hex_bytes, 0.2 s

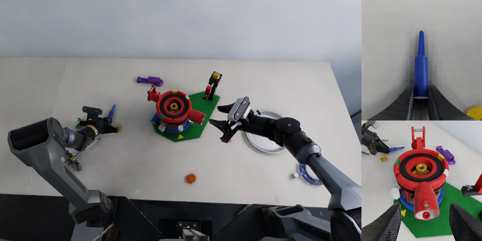R 120 639 315, -73 49 47, 54 0 84, 51. L -327 857 398, 17 71 69, 98 -1 -22, 14. Camera 871, 0 91 42, 100 0 0

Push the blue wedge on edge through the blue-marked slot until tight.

8008008008008008007C883080C7997FF7E0803FFF
